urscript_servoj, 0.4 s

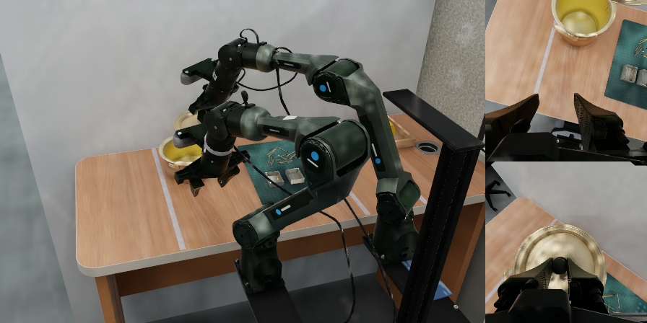R joints 38 119 -108 -3 57 2, 416 171 151, 39 29 -88, 60 -80 0, 22. L joints 26 51 -29 -6 52 13, 167 219 112, 37 10 -92, 27 -96 0, 60. Camera -690 379 734, 81 -23 -54, -27 -96 0
servoj([0.6603, 2.0813, -1.8910, -0.0480, 0.9865, 0.0434]) # right
rq_move(199) # right
servoj([0.4462, 0.8822, -0.5100, -0.1009, 0.9107, 0.2303]) # left
rq_move(102) # left

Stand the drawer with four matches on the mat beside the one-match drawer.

servoj([0.7195, 2.1722, -2.0034, -0.0158, 1.0168, -0.0041]) # right
rq_move(228) # right
rq_move(101) # left
